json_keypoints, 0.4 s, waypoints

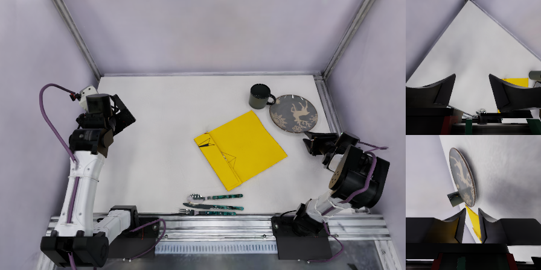R 351 -393 53, 84 3 -54, -54 -3 -84, 32. L 291 336 265, 74 28 -61, 49 -84 21, 89. Camera -169 26 956, 51 2 -86, 0 -100 -2
{"right": {"points": [250.4, -397.6, 117.8, 365.4, -392.6, 75.1, 337.6, -394.4, 31.5]}, "left": {"points": [201.8, 302.3, 337.8, 317.8, 289.9, 276.3, 263.8, 382.2, 253.2]}}

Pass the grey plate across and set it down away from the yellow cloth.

{"right": {"points": [265.7, -396.4, 84.5, 382.4, -392.3, 47.1, 357.1, -393.5, 2.8]}, "left": {"points": [201.9, 302.3, 337.9, 317.9, 289.9, 276.4, 263.8, 382.2, 253.2]}}
